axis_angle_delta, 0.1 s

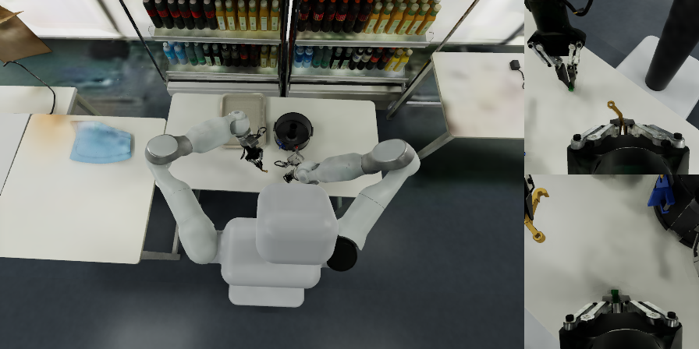R 399 -87 11, 27 22 -94, 65 -76 0, 10. L 405 52 81, -37 -32 -87, -65 76 0, 6. Camera -42 17 1303, 32 2 -95, 3 -100 -1

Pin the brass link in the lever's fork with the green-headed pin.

right position: 0.0 0.0 1.0; rotation: -0.80 -0.50 0.33 0.1; gripper: 0.0
left rotation: -0.89 -0.44 -0.09 0.1; gripper: 0.0
